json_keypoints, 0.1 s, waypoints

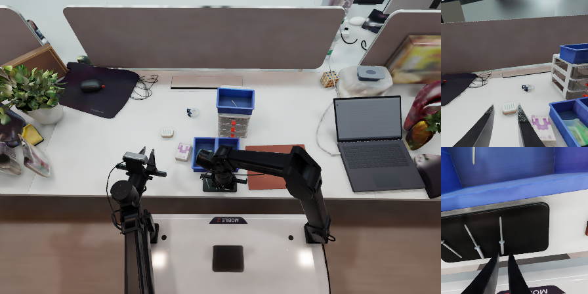R 174 29 30, -1 -3 -100, -15 -99 3, 13. L 246 295 193, 99 -17 2, -17 -98 -4, 22. Camera -155 44 937, 49 0 -87, 0 -100 0
{"right": {"points": [175.4, 32.1, 149.9, 176.4, 45.3, 29.5, 171.3, 12.7, 30.4]}, "left": {"points": [127.4, 315.4, 191.6, 242.0, 274.0, 192.7, 249.2, 315.8, 194.2]}}

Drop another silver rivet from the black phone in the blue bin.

{"right": {"points": [177.5, 34.8, 137.9, 177.5, 42.9, 17.7, 174.3, 23.1, 18.1]}, "left": {"points": [128.3, 316.5, 191.3, 242.9, 275.2, 191.9, 250.1, 316.6, 193.5]}}
